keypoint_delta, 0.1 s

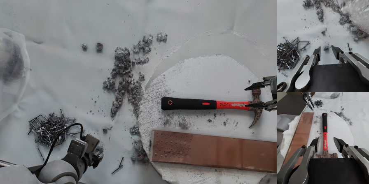R 320 1082 296, -70 71 2, 4 0 100, 49. L -139 1255 174, 19 90 38, 89 0 -45, 36. Camera 1288, 0 96 28, 100 0 0

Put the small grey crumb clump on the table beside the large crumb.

R500500500500499496500500505 L502516497503500497495500501
